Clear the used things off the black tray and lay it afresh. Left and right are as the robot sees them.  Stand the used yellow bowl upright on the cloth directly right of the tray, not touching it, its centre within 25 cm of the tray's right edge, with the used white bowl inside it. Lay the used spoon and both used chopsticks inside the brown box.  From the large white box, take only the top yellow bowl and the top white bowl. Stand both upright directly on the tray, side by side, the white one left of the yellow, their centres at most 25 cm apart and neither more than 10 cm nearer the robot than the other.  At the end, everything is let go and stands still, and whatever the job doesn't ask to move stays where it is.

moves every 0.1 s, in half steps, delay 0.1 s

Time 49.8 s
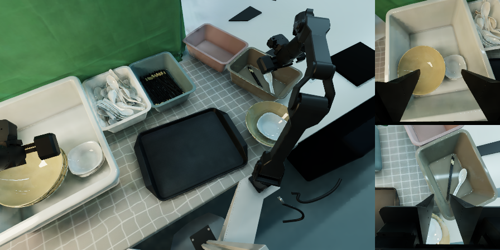C559 R584638400486592536592498540031 L388624304475587544593509535086

L492592498446528481500
L496572495457522483500
L497544496474514490500
L501518498489506496500
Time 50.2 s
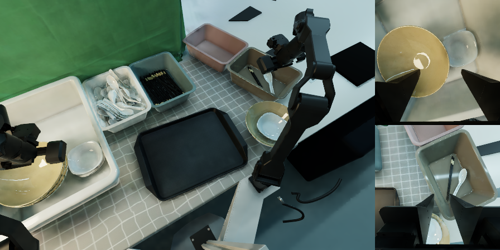C559 R584638400486592536592498540031 L386643304492599511599506514086

hold
hold
hold
hold
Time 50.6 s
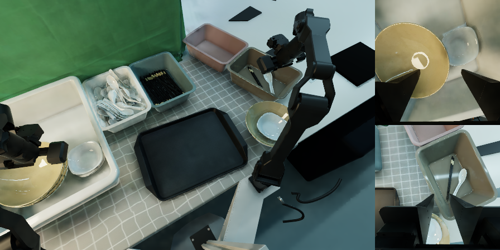C559 R584638400486592536592498540031 L386645304495600507599505511086

hold
L507508499499500506478
L514516499497500510478
L512514500496500507490
L512514500496500507489
L514516499497498510476
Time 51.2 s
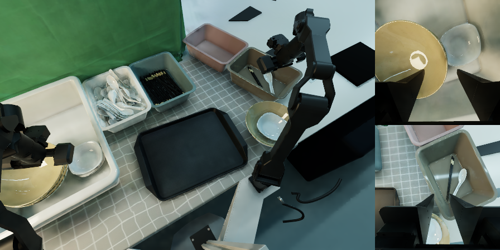C559 R584638400486592536592498540031 L388648303490599504599510511059

L513514498498500508491
L507516499499500506492
L504522500498500508480
L507530499496498507500
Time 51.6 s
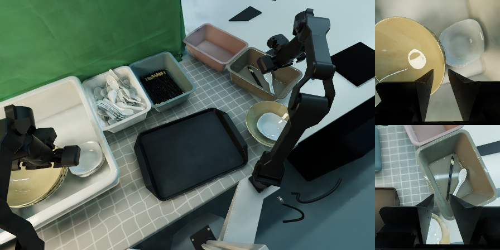C559 R584638400486592536592498540031 L390651303484599502598515511025

L503528499
L498528499
L498516499502500501474
L498506499502500501474
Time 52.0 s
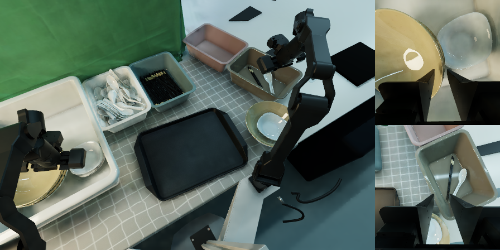C559 R584638400486592536592498540031 L391656303482598501598518511018

L502498501500502500488
L497490498501500503494
L498494499502500501494
L498498499500498500494
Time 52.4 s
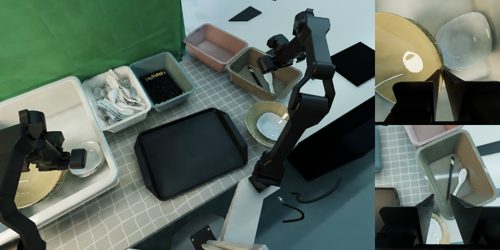C559 R584638400486592536592498540031 L391657303482598502598518510006

L499488497498498515494
L501476498496498532495
L503460499496502537495
L504446500497504530500
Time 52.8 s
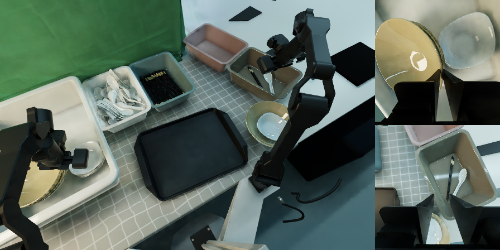C559 R584638400486592536592498540031 L391653303469595500595531510003

L504424493498510520500
L504404489500516512500
L505390482504524509500
L508388477502530508500
